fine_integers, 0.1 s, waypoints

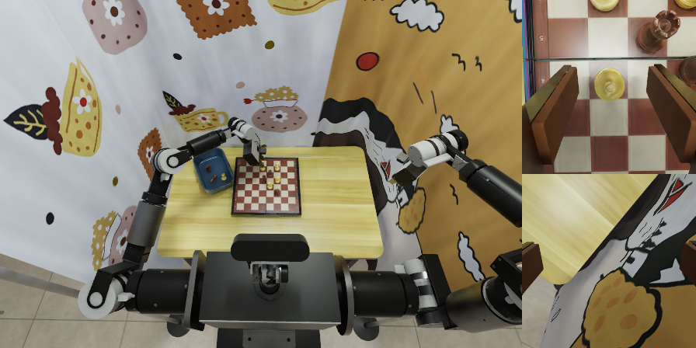R 376 -446 409, 28 -1 -96, 63 -75 20, 74. L 639 35 96, -1 -37 -93, -100 1 0, 37. Camera -131 2 1222, 53 3 -85, 2 -100 -2
37588,-44587,40873,28093,10632,4030,7400,63911,3452,9586,20001,-20242,3777,3676

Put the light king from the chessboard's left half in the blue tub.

37588,-44586,40873,28093,10633,4030,7400,63912,3102,7622,20000,-20212,3879,3722
